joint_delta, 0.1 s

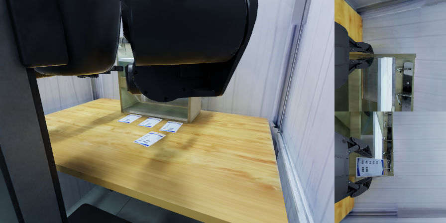R joints 46 -30 20 -137 1 -15 -33, 339 -168 299, 100 3 9, 4 -100 -1, 73. L joints 29 22 -15 -135 13 12 27, 434 179 238, 99 -1 -12, -1 -100 0, 13. Camera -373 -448 329, 87 39 -31, 41 -91 0

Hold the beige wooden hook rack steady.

R493500494501489504505460 L500500500500500500500487
